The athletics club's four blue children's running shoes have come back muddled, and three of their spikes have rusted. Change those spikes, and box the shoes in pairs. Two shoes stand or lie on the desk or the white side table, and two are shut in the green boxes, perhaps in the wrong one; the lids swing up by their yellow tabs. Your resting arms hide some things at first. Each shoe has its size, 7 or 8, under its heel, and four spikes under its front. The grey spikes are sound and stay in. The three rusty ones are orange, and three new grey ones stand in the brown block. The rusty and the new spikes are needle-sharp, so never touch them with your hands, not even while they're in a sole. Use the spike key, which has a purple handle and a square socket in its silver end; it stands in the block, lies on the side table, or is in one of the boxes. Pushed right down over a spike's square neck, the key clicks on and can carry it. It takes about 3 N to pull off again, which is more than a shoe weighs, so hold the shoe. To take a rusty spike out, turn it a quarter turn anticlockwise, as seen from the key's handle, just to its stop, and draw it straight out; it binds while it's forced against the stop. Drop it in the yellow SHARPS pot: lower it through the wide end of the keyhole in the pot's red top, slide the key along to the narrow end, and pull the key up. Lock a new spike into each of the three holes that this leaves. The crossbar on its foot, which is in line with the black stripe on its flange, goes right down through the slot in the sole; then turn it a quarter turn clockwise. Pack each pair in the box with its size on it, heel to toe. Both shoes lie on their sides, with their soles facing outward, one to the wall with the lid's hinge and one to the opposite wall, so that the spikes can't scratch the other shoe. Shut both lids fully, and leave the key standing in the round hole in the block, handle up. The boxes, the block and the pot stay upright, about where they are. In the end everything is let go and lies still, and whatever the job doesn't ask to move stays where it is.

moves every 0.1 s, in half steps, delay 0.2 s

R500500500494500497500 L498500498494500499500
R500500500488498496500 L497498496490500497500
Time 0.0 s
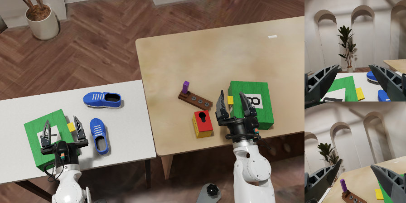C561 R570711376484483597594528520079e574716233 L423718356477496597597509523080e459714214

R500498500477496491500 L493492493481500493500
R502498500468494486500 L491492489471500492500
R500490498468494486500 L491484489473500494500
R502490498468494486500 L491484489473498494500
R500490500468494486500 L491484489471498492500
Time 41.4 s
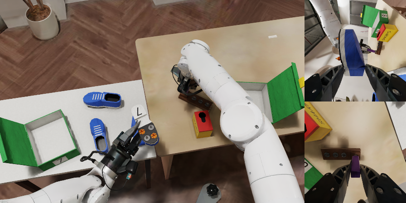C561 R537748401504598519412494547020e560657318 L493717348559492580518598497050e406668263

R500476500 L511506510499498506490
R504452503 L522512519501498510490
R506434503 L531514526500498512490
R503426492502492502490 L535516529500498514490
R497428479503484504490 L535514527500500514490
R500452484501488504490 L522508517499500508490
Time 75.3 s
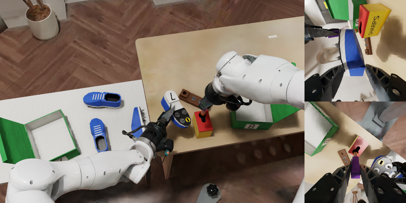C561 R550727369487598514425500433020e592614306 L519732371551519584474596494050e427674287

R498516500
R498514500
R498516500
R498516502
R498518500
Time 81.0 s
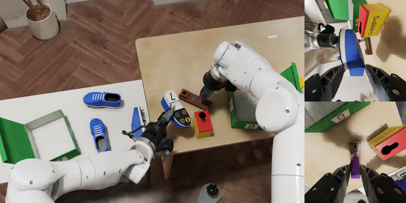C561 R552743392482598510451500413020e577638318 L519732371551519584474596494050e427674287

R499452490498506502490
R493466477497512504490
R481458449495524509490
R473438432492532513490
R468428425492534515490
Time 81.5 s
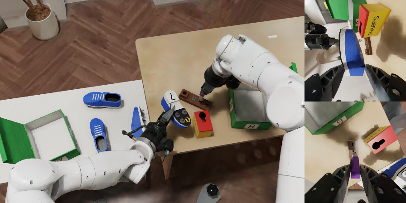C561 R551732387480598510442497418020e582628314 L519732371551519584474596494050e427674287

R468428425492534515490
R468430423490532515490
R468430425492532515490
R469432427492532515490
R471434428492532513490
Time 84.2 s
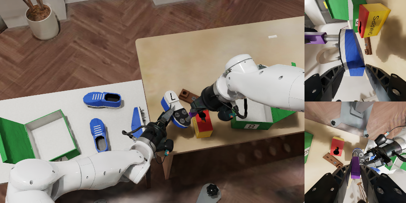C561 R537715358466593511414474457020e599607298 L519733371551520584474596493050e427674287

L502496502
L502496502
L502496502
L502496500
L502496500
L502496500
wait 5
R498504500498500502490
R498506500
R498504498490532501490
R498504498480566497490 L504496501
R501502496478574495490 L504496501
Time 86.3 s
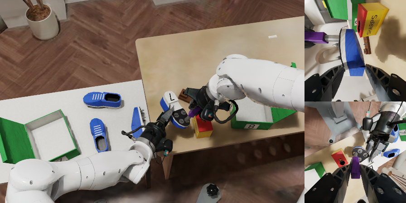C561 R537716358479597512411476539020e588603300 L519733371551520584473596493050e427674287

R496502497478574497490
R496502499476574495490
R496502499476574495490
R496504499478576497490e495524520
R494504501487542494490e494520515
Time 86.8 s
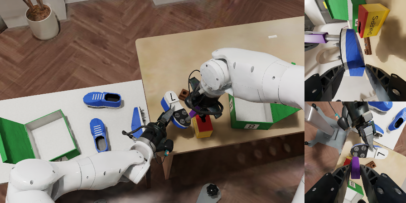C561 R537715358489599503460493591020e584604303 L519733371551519584474596494050e427674287

R492502501493508493490
R494498499503484496490
R498494500508472501490
R500488498504482503490
R502484498
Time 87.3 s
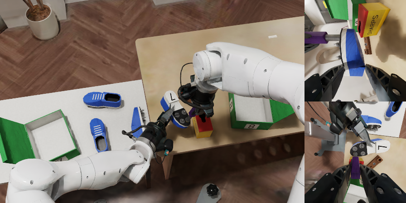C561 R537715359493600501467497594020e581606305 L519733372551519584474596494050e427674287

R502480498 L498506498
R504474503 L494508499
R506464503 L492512499
R507456505 L490518497
R503470506 L490514499
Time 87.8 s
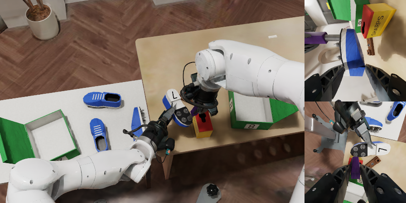C561 R538711358493600500465498594020e582604303 L520731372552518583475597495050e427674287

R499488506 L494506499
R500496500 L496504499
R500496500
R500496502
R500496502
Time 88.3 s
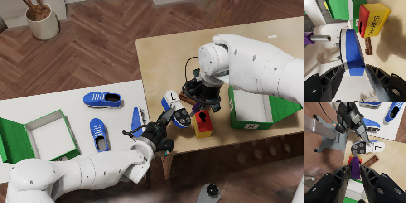C561 R539707359492600500465497594020e583603302 L519732371552519584474596494050e426673287

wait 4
R504488503 L482496498497500504490
R505478507502498500490 L462494497495500509490
R503494525504492497490 L444488497492500513490
R501516538507484493490 L436484496492502515490
R497532540505482491490 L432482495492502517490
R495534540505482493490 L430482497492500517490
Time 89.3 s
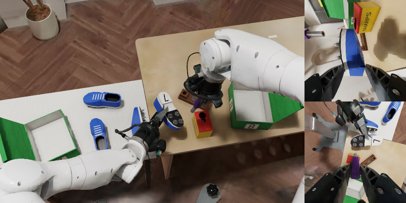C561 R539706363494600502460495591020e582603302 L509733370550529582465593488050e421666284

R495534540505482493490 L432480495492502517490
R495534540507482493490 L430482495492502517490
R495534540507482493490 L428482496492500517490e463464459
R497534540505482493490 L430482497492500517490e466470455
R494532542505482491490 L430482497492500515490
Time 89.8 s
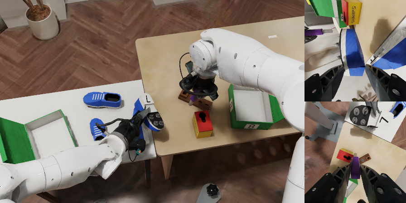C561 R538713373499600507445494583020e574610308 L491731367544545578450584480050e411654276

R495534540507482491490 L432482499492500515490
R493534539507482493490e481540520 L428488496492500517490
R497534538505484493490e483544520 L430486497492502517490
R491534537505484495490 L428488496492500517490
R491534539505482493490 L428488498492500517490
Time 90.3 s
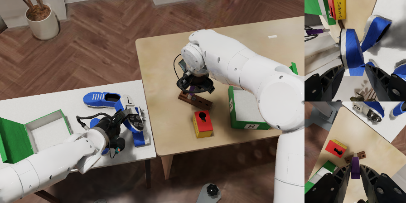C561 R538721384505599514432493573020e568619313 L473729365537558572438574472050e404647267

R493534539505482493490 L430492497492500517490
R495534540507482493490 L428494498492500517490e488496468
R495534540507482493490 L428496496492500517490e488500468
R493534537505482493490 L428496498492500515490
R494540529505486495490 L428500496492500517490
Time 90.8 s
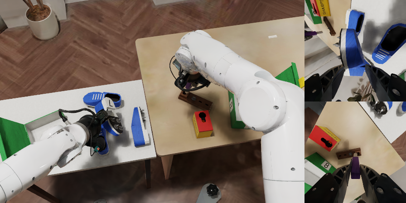C561 R537729395508598520420494560020e562629317 L455729363527570566427560467050e401643259

R495546522504492497490 L425498500492500517490
R499542510 L428502496490500517490
R498532502 L426502498492500517490
R498518500 L428504496492500517490
R498506500 L426506494490500517490
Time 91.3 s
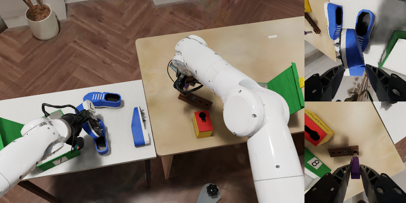C561 R536737400509597523417495555020e557639318 L437731361517579559419545463050e400642255

L430506495490500517490
L430506497492500517490e499508496
L458502498494500511490e499510496
L466502497495498507490
L464504495495500509490
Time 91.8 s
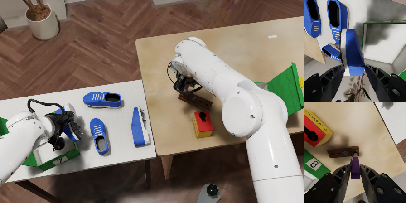C561 R536738400509597523417495555020e557640318 L420733360505585552414530459050e400642254

L460504499495500509490
L472502498495502507490
L478500501497502506490
L482500502497500506490
L484500500
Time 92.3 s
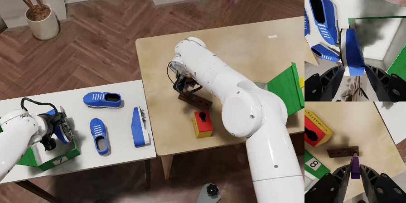C561 R536738400509597523416495555020e557640318 L412734359500588548412523459050e400642254

L486498500497502504490
L486500500497502504490
L486500502499500504490
L490500501
L494498499
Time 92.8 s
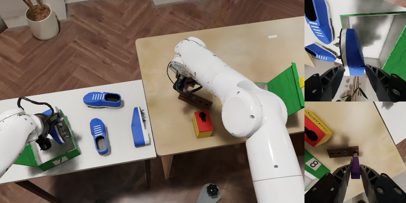C561 R536738400509597523416495555020e557640318 L408735358497589546411519458050e400642255

hold
hold
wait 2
R500506498498500500490 L502506502500502502490
R500510498496502497490 L503516504500504502490
R500512498 L504532503
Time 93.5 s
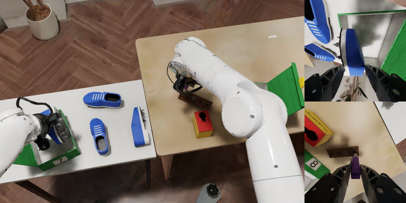C561 R536738400509597523416495555020e557640318 L407735358496588547411518459050e400642255

R496512499 L500542500
R498510500 L501548496
R498508500 L501546496
R498504500 L501532496
R498504500 L500526498
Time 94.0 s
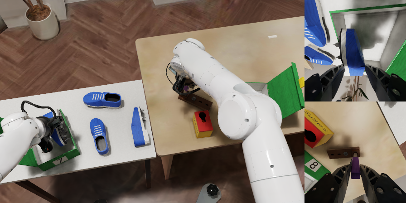C561 R536741399511597522417497555020e555644318 L408744359497588547410518460050e401644258

R498504500 L502524502
R498506500 L500524500
R500504500 L500520498
L500514500
R500502500 L502514500
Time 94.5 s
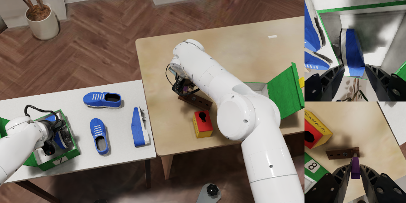C561 R536742399511597522417497555020e555645318 L408749359497588546410518460050e402646261

R500504500 L500514500
R500504500 L500516498
R500504500 L500516500
L502510500
L502504500
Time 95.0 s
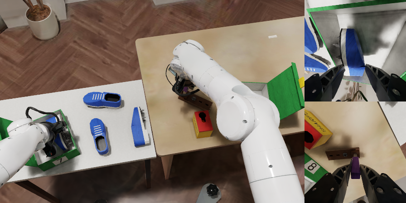C561 R536743399511597522417497556020e555645318 L408752359497588546410518460050e402647262

hold
hold
R500508500
R500514500
R500514500
R500514500
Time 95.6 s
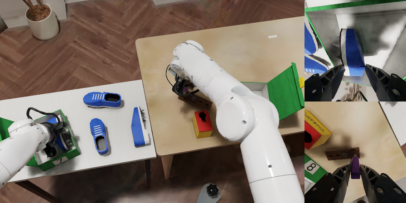C561 R536744400511597522417497555020e555647318 L408752359497589546410518460050e402647262

R500514502
R500514500
R500508500
hold
hold
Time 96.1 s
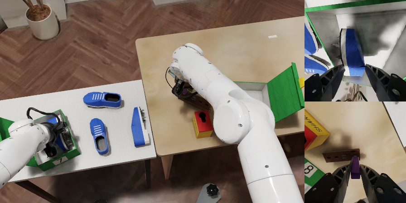C561 R536747400511597522417497555020e554650318 L408753359497589546410518460050e402647262

hold
hold
R500500500500500500531 L500500500500500500514
R500500500500500500531 L500500500500500500508
R500500500500500500524 L500500500500500500505
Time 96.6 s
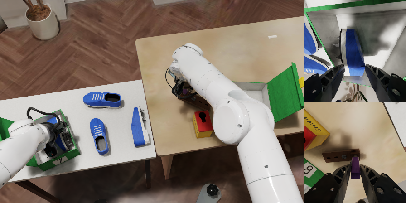C561 R536747400510597522417497555025e554650318 L408753359497589546410518460051e402647262

R500500500500500500505
hold
hold
hold
hold
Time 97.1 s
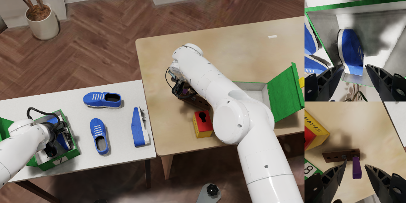C561 R536747400510597522417497555049e554647318 L408753359497589546410518460058e402647262

hold
R497472494 L500494498
R494442487 L501488496
R495438491 L500488498
R481452479502494502500 L499464492
R464464465504490503500 L500438486
R471474474504492501500 L501448494
R467492471504490501500 L503450496
